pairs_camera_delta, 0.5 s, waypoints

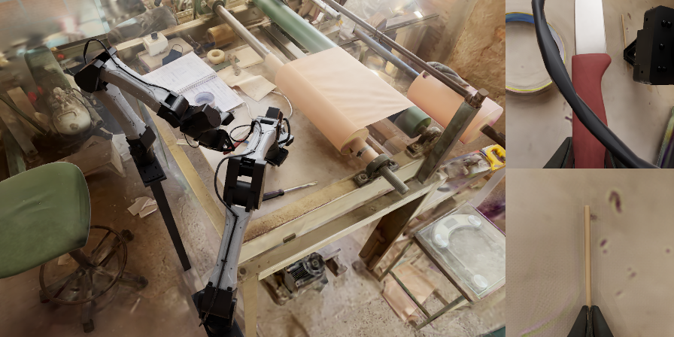R 77 -19 1214, 17 44 88, 81 45 -38, 2. L -79 -71 1136, 63 33 70, 69 18 -70, 21. Camera 937, -1 -64 -77

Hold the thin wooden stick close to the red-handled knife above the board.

R: position x=-17 y=-18 z=-45 rotation rx=+0.3 ry=-4.1 rz=-1.0 grip=-2 | L: position x=+10 y=+14 z=-11 grip=-21
